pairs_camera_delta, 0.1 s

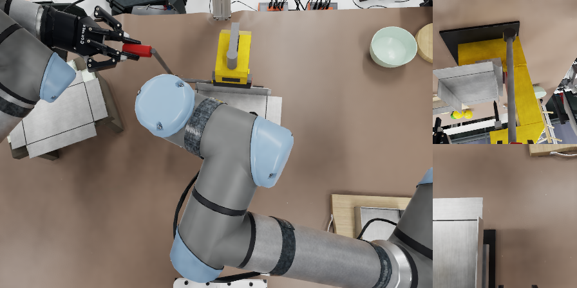R 18 16 621, 27 21 94, -11 98 -18, 32. L -180 -206 589, 90 12 41, 11 -99 6, 28. Camera 833, -5 -23 -97

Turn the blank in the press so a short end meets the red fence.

R: position x=-2 y=-18 z=+5 grip=+1 | L: position x=+0 y=+0 z=+0 grip=+1
